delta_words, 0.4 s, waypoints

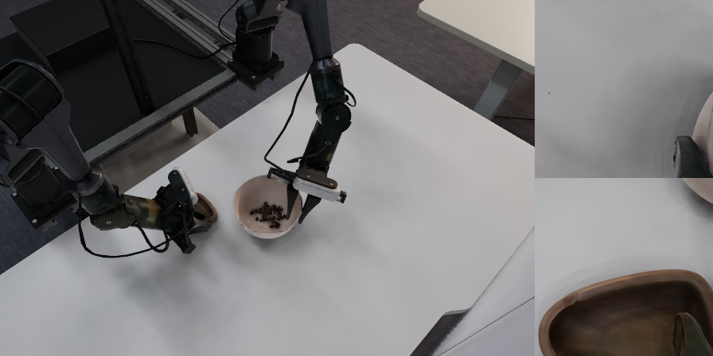R -141 776 429, 63 73 27, 46 -7 -88, 21. L 59 748 430, -30 77 -56, -95 -18 26, 20. Camera 804, 0 82 57, 100 0 0

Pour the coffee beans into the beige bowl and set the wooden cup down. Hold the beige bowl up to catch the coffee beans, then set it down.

R left 23 up 58 near 10 tipaway 0 open 11 L right 9 up 60 away 20 tipaway 0 open 20
